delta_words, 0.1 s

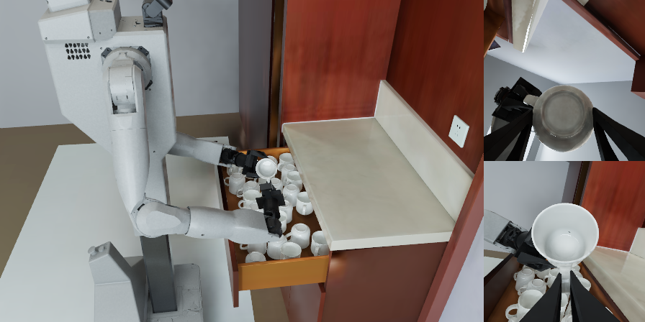R 105 1061 1396, -3 -22 97, 98 -22 -2, 9. L 94 1050 1488, 68 -22 -70, 23 -84 49, 67. Base. Camera 1342, 0 56 83, 100 0 0

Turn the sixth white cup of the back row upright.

R right 0 tipaway 0 close 9 L right 0 tipaway 0 open 15 B500500500
